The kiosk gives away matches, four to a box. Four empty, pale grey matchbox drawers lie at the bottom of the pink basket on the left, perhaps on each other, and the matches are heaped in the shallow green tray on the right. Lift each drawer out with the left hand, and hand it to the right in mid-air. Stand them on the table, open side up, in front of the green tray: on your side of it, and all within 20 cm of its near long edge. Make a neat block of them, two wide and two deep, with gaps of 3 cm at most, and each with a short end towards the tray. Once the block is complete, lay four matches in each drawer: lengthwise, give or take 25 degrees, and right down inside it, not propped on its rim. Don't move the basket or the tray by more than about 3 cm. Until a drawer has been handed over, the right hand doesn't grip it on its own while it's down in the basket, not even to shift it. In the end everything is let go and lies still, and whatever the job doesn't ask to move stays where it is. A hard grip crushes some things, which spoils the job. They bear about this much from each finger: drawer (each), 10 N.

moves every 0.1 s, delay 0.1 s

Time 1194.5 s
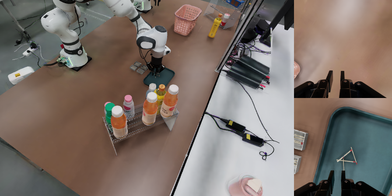C553 R528713463498600498597501475016e435574471 L531649596500600492401499487018e513548717

R512518501502497499500
R511518500502497500500
R511517500502498500500
R511516500502498500500
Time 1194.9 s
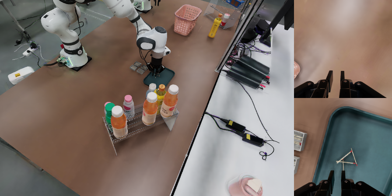C553 R528715463498600498597501476016e436574471 L531649596500600492401499487018e513548717

R511515500502498499500
R511515500502498499500
R511515500502498499500
R510515500502498500500
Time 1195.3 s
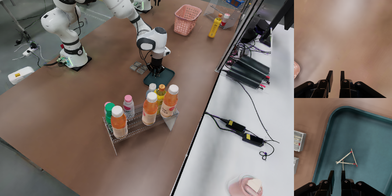C553 R528715463499600499597501476016e436575471 L531649596500600492401499487018e513548717

R510516500502498500500
R510515500502498500500
R511515499502498500500
R511514499502498499500
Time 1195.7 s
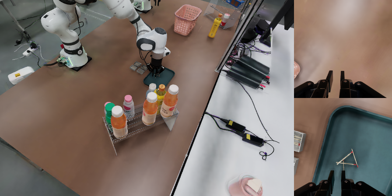C553 R528716463498600499597501476016e436575471 L531649596500600492401499487018e513548717

R511513499502498499500
R511513500502498499500
R510513500502498500500
R509512500
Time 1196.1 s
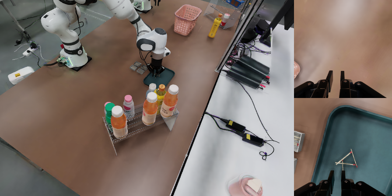C553 R528717463499600499597501476016e437576471 L531649596500600492401499487018e513548717

R508510500
R505506500
R502502501
R499502501
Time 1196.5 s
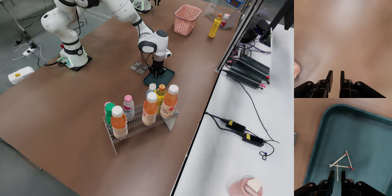C553 R531719463499600500597501477016e439578469 L531649596500600492401499487018e513548717

R497502502
R497502502
R497502502501500500484
R497502502501500500484
